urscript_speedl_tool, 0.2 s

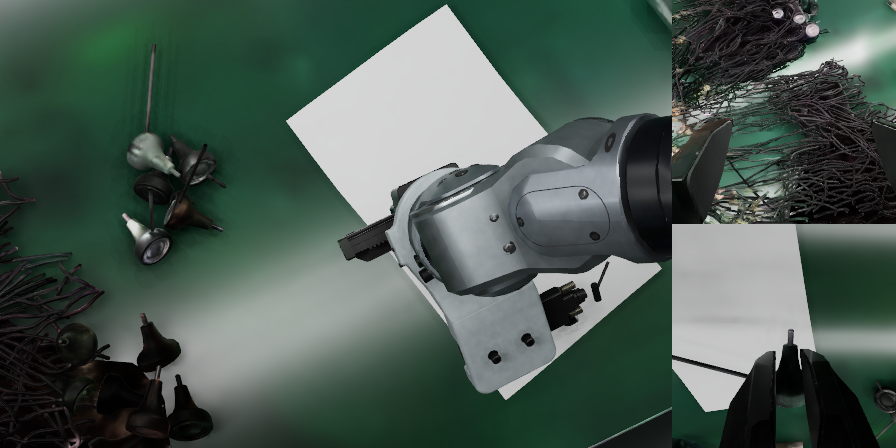R 65 651 90, -6 99 12, -91 0 -42, 12. L -337 526 -34, 4 57 82, 100 -2 -4, 82. Camera 717, 2 99 14, 100 -2 0

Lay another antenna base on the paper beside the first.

speedl(in_tool([0.033, -0.037, 0.003, 0.12, 0.01, 0.70]), a=5) # right
rq_move(255) # right
speedl(in_tool([0.000, 0.000, 0.000, 0.00, 0.00, 0.00]), a=5) # left
rq_move(0) # left
